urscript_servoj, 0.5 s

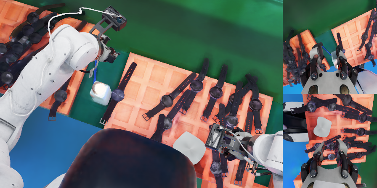R joints -73 -27 68 -114 -31 -55 60, 321 -211 135, 4 54 -84, 100 -4 2, 33. L joints 56 -61 -67 -104 51 7 -87, 474 199 173, 39 -18 -90, -38 -92 2, 40. Camera 146 -20 1218, 21 7 -97, 33 -94 0
servoj([-1.2701, -0.4784, 1.1804, -1.9926, -0.5393, -0.9658, 1.0421]) # right
rq_move(185) # right
servoj([0.9846, -1.0731, -1.1625, -1.8138, 0.8987, 0.1165, -1.5246]) # left
rq_move(170) # left

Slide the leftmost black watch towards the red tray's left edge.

servoj([-0.1081, -0.4034, -0.1479, -1.9531, -1.0826, -1.0004, 0.2956]) # right
rq_move(187) # right
servoj([0.6500, -1.0842, -0.6630, -1.5914, 0.7622, 0.5391, -1.5294]) # left
rq_move(171) # left
